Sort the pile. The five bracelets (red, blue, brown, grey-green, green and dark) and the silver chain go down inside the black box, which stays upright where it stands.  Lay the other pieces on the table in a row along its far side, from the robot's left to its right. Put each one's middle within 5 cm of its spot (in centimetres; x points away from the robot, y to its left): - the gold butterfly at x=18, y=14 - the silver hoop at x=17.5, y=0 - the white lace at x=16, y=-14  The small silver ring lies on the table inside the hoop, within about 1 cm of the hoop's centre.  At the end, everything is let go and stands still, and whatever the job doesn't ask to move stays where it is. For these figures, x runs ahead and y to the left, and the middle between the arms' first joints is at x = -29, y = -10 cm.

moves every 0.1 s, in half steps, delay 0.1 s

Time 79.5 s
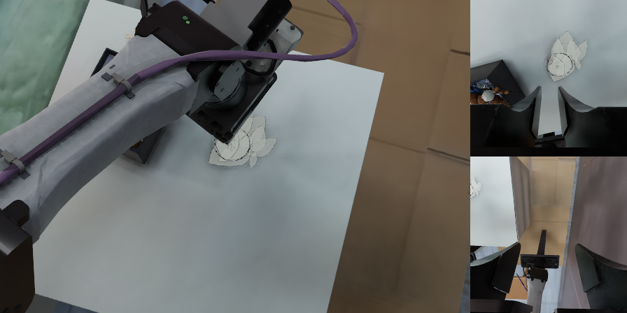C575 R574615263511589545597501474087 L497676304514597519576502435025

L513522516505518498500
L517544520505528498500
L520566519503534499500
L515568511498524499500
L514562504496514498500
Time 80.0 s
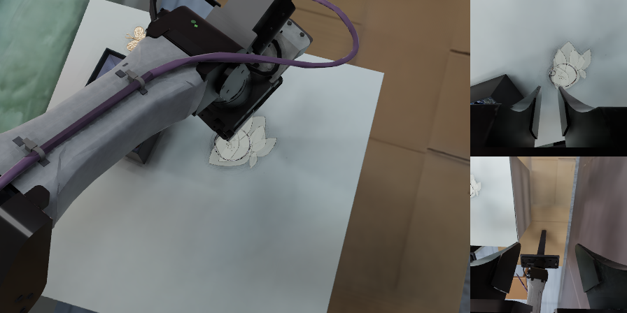C575 R574615263511589545597501474087 L498682308515597520568505427025

L513544499494506498500
L512536497495504496500
L509524493495502496500
L506516492495502496500
L507510490493502497500
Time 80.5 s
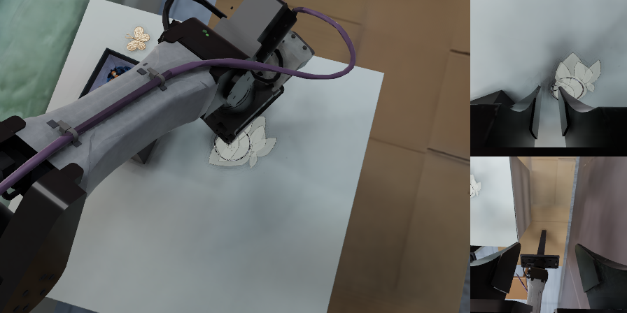C575 R574615263511589545597501474087 L498689309515597520566505425025

L507510490493502497500
L505510489493502497500
L507508490493500497500
L506506492494500498495
L504506491494500498495
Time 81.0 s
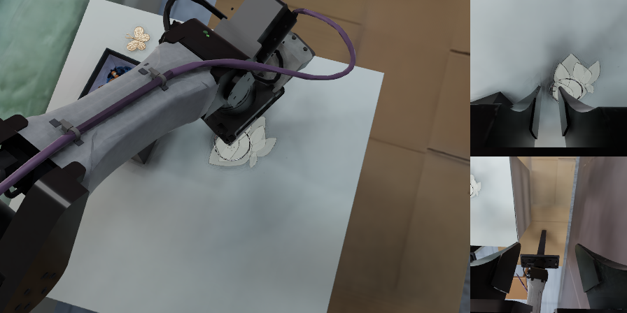C575 R574615263511589545597501474087 L499690309515597518565504424024

L502502494496500498495
L500502496498500499495
L499502497498500499495
L498502499499498502495
L496502498499498502495
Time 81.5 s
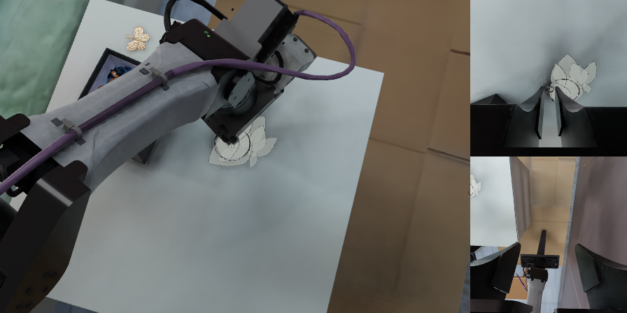C575 R574615263511589545597501474087 L499690308517597517565502424015

L498500499499500502495
L496500500501500503495
L497500501501500503495
L497500501502498501495
L497500501502498501508
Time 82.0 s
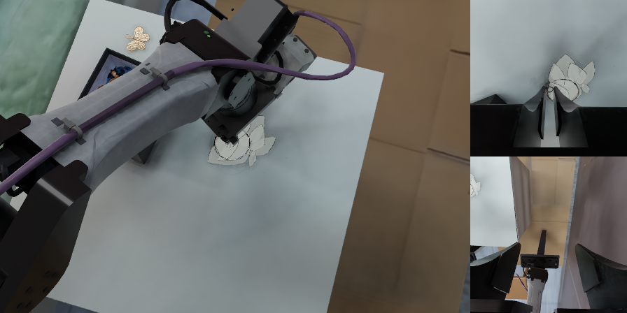C575 R574615263511589545597501474087 L499690308517597517565502424011

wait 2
L496500500
hold
L496490498
L495480496499500502500
L496456505499496502500
L497432516499490502500
L502428562500482500500
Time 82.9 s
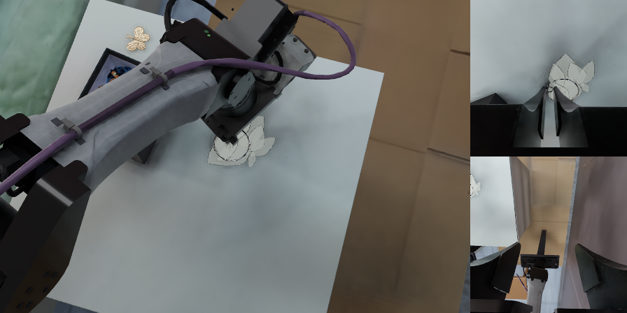C575 R574615263511589545597501474087 L499688308516597516565502424012

L507436601503476499500
L498476617499470502500
L487508607494466504500
L488534564494474504500
L494540534497480501500
